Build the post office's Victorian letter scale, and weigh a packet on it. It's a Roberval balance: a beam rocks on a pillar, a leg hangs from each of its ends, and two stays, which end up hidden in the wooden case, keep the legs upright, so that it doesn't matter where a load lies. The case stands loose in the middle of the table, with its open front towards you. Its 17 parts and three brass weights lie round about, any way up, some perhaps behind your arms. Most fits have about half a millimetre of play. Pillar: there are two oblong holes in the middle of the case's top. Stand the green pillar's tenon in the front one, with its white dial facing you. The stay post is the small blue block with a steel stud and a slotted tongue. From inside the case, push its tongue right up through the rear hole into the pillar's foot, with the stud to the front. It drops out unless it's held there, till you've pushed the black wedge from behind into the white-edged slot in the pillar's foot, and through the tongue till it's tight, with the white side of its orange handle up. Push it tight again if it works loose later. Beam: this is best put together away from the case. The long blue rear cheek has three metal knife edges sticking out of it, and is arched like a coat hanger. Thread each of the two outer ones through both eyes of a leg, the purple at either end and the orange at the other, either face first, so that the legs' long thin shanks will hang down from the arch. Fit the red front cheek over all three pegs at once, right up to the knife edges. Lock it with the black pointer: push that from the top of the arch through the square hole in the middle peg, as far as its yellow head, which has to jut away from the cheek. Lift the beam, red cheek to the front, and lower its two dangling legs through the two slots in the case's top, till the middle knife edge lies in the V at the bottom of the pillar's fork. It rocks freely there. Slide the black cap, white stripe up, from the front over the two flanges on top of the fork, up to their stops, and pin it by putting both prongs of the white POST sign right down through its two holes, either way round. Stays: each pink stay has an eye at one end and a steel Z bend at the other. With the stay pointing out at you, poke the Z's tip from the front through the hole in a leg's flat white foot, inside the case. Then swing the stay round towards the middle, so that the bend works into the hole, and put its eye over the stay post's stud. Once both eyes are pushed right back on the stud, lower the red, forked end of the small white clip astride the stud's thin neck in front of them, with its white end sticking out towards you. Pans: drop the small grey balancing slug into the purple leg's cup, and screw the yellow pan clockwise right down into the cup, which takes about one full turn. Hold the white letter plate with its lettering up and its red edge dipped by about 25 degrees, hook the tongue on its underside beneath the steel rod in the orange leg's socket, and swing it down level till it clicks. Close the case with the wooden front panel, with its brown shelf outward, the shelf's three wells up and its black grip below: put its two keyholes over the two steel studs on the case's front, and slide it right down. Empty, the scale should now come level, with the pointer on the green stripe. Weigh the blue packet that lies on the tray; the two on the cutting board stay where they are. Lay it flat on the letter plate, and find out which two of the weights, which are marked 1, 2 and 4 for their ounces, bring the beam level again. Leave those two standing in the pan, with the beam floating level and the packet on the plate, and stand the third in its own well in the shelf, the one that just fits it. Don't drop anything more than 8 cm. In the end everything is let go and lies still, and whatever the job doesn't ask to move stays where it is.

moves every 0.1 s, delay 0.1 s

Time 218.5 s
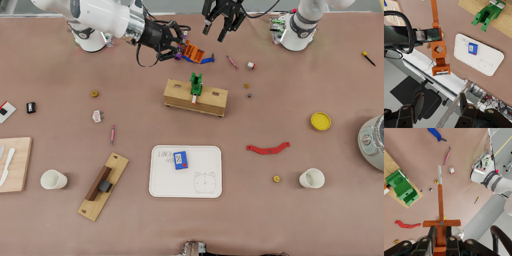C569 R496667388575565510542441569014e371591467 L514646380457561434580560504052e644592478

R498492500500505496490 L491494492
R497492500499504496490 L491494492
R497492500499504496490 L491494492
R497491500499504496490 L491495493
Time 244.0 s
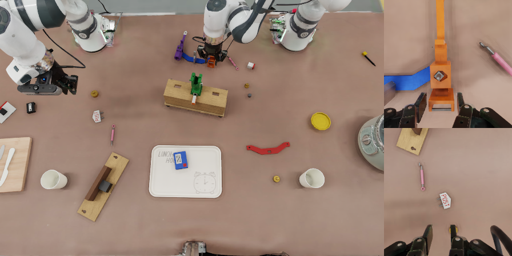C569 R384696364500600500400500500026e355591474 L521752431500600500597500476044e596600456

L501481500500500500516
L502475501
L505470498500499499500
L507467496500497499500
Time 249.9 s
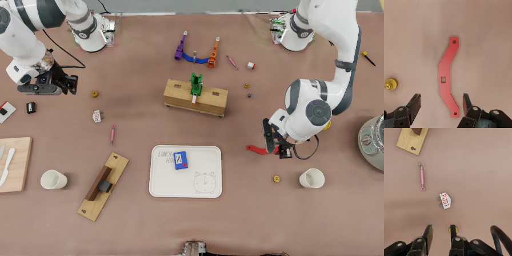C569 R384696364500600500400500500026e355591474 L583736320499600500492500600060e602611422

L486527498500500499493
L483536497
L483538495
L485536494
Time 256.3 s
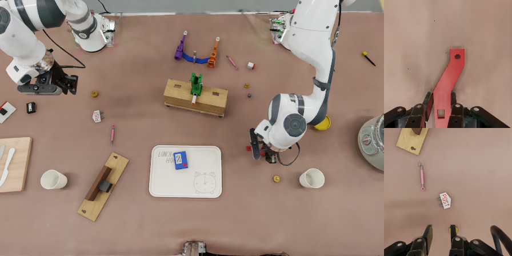C569 R384696364500600500400500500026e355591474 L577758319500600500491500600026e595623413

L501498503500500500475
L501498503
L501498503
L501498503
L501498503
L501498503
L501498502
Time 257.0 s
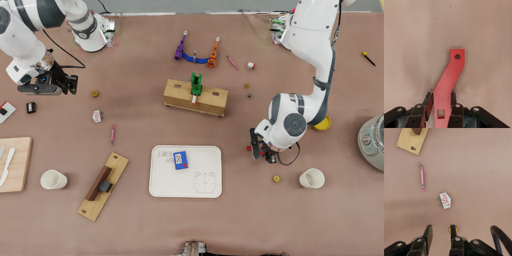C569 R384696364500600500400500500026e355591474 L577758319500600500491500600026e595622414

L500498501
hold
hold
hold
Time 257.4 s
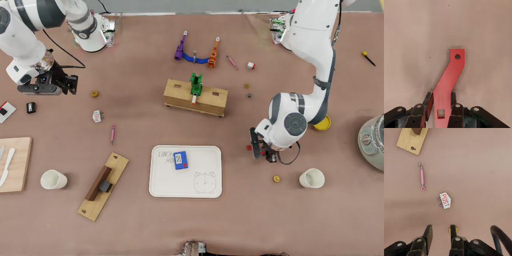C569 R384696364500600500400500500026e355591474 L577758320500600500491500600026e595622414

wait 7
L501495500
L501490500
L500483501
L500478503
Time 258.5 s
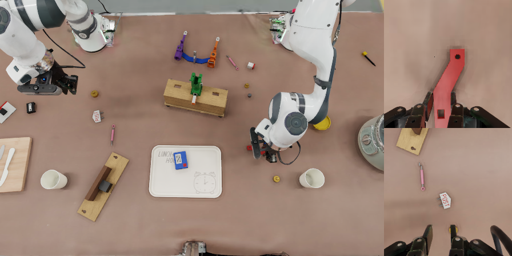C569 R384696364500600500400500500026e355591474 L577756319500600499491501600026e596621414

L494473512
L489471521502501500490
L482467536503502499490
L476463546503502499490
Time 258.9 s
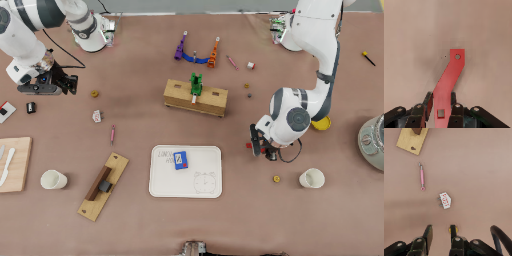C569 R384696364500600500400500500026e355591474 L574749321498600500492500600026e597617418

L472459555503502499490
L469456560503502499490
L469456563503502499490
L469456564502502499490
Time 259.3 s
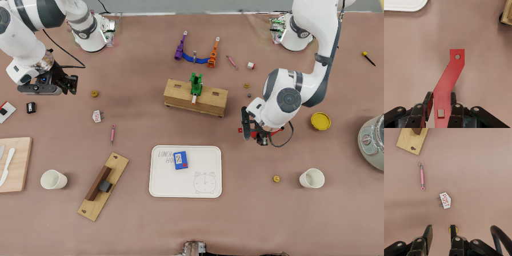C569 R384696364500600500400500500026e355591474 L562736338497600503496496600026e600607430

L470459563502502499490
L469461563502503498490
L468465563501503498490
L466467563500503498490
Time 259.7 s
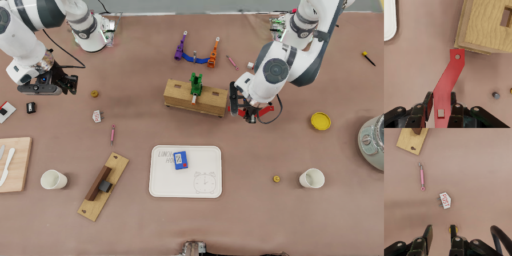C569 R384696364500600500400500500026e355591474 L552726355497600506500494600026e605600440

L464472563500503498490
L464475563500504498490
L464481563499504498490
L463485562498504498490
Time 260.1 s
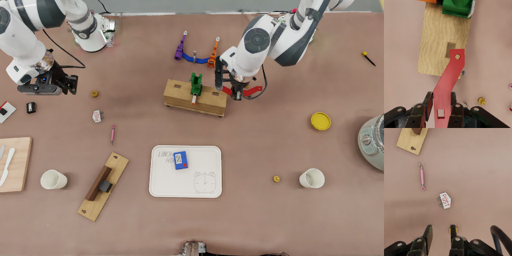C569 R384696364500600500400500500026e355591474 L539718375497600508505492600026e610596448

L463491562498504497490
L462496562497504497490
L462502560497504497490
L461506559496504498490
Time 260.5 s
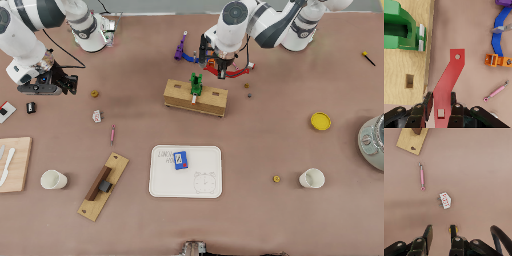C569 R384696364500600500400500500026e355591474 L526716396498600509511492599026e612594454

L460511557496504498490
L458515554495504499490
L457521552494504499490
L455527550494504499490
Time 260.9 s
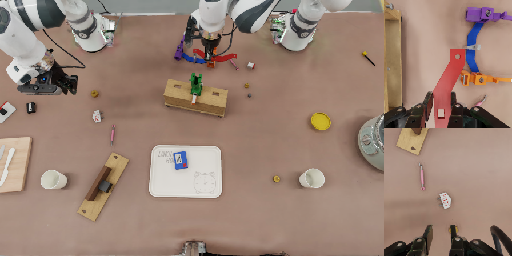C569 R384696364500600500400500500026e355591474 L515718417500600508517492598026e609594457

L456530545494504499490
L457531541494504499490
L459528533495503499490
L460525528495502500490
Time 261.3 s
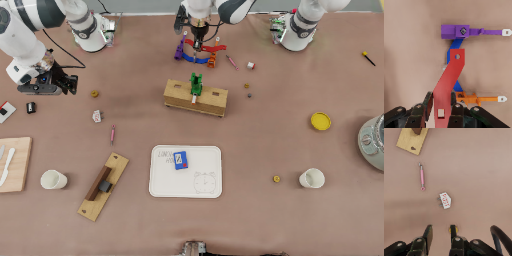C569 R384696364500600500400500500026e355591474 L505725434501600504523496597026e603596460

L467525517495501500490
L473526509496500500490
L479525501497500500490
L483523496
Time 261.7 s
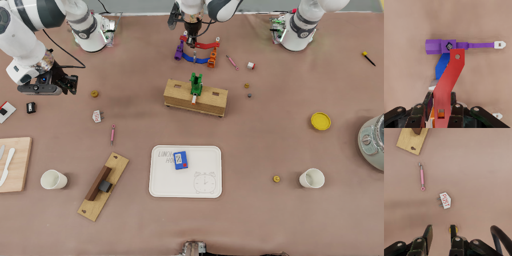C569 R384696364500600500400500500026e355591474 L499731443501600502526497597026e596599461

L485516494497499500490
L486510494
L487505494
L487503494
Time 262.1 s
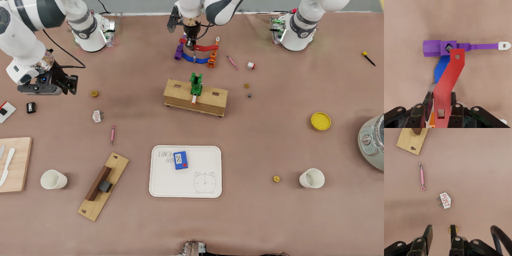C569 R384696364500600500400500500026e355591474 L499735443501600502526498596026e593600461

L487503494
L488504495
L488504495
L488504495
L488504495
L488504495
L488504495
L489504496
L492505497
